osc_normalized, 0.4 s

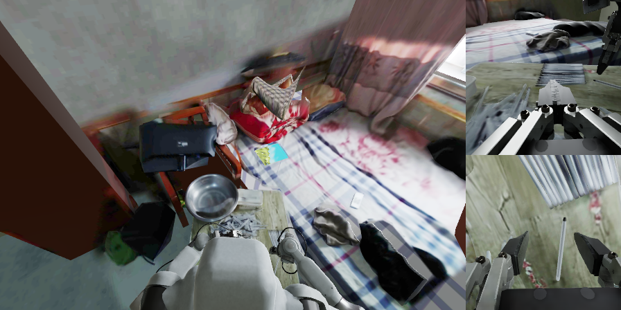R 285 -254 72, 11 0 -99, -27 -96 -3, 60. L 370 -91 127, 29 -92 -26, -95 -30 -1, 0. Camera -46 6 1327, 66 4 -75, 8 -100 2

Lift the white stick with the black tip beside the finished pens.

[-0.109, 0.003, -0.036, 0.003, 0.097, -0.025, -0.19, 0.004, 0.002, 0.006, 0.000, 0.000, 0.000, 1.00]
